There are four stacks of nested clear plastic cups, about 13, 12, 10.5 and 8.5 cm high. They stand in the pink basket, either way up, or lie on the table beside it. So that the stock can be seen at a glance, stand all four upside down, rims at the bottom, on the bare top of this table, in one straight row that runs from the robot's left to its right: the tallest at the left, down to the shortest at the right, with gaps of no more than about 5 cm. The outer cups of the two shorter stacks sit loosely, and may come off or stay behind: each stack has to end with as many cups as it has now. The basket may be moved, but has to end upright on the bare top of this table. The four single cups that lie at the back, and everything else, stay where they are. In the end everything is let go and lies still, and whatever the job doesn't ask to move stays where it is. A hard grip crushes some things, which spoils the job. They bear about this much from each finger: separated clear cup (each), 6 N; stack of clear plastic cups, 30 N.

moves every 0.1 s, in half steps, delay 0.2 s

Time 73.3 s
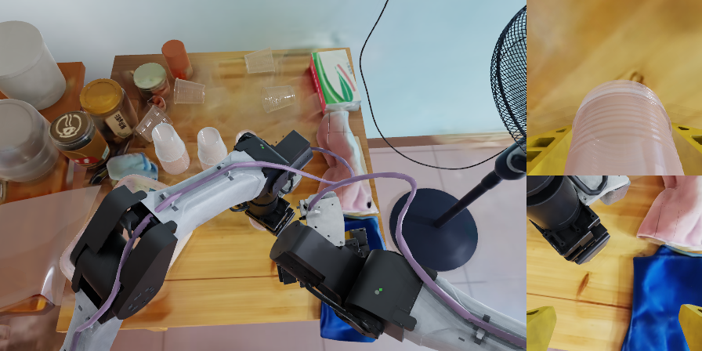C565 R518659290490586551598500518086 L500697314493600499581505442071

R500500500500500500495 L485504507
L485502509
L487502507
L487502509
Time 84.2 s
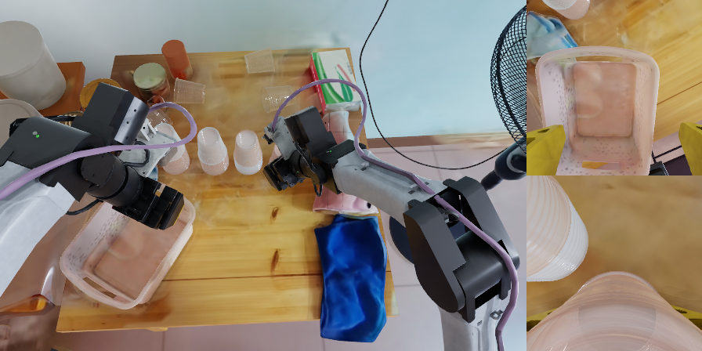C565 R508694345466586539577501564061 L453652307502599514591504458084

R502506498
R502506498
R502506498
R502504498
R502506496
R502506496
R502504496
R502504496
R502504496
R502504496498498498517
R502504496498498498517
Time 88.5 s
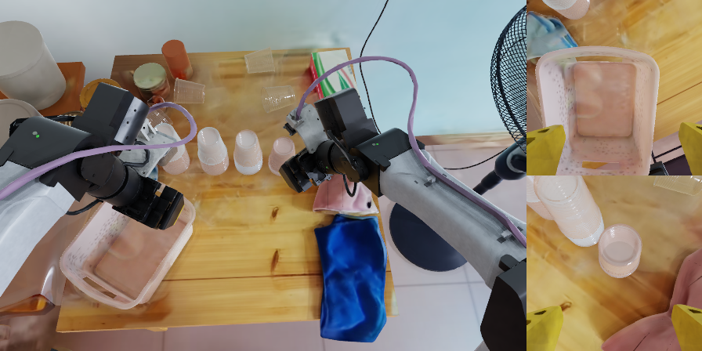C565 R517667333465586539576502565077 L453652307502599514591504458084

R500506500
R500506498
R502506500
R502506500
R500504500
R500504500
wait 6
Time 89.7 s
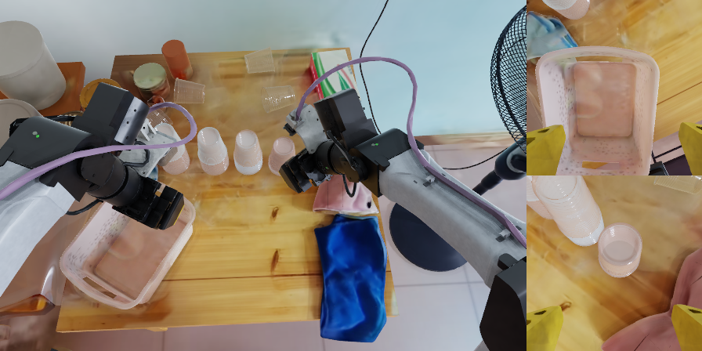C565 R517667333466586538576502564077 L453652307502599514591504458084

done
